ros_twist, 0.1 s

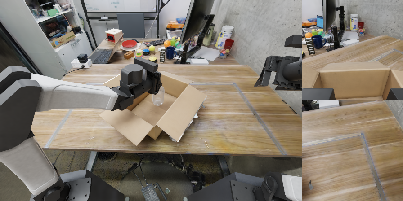R 329 -422 226, 72 -15 -68, -21 -98 -2, 74. L 418 3 167, 79 -59 -17, -60 -80 1, 20. Camera -45 25 542, 68 2 -73, 2 -100 -1

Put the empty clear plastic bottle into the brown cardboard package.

right_twist: {linear: {x: 0.000, y: 0.000, z: 0.000}, angular: {x: 0.00, y: 0.00, z: 0.00}}
right_gripper: {position: 0.074}
left_twist: {linear: {x: 0.008, y: -0.006, z: -0.024}, angular: {x: 0.00, y: 0.00, z: 0.00}}
left_gripper: {position: 0.013}
